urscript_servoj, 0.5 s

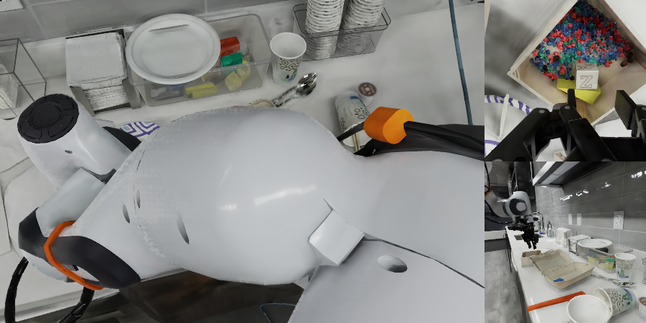R joints 8 0 18 -139 -3 148 11, 472 225 104, 14 5 -99, -29 96 1, 46. Camera 86 132 802, 45 -22 -86, -45 -89 0
servoj([0.1415, -0.0067, 0.3062, -2.4274, -0.0459, 2.5814, 0.1877])
rq_move(123)

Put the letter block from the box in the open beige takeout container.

servoj([0.1479, 0.1696, 0.2783, -2.4288, -0.1664, 2.7473, 0.2971])
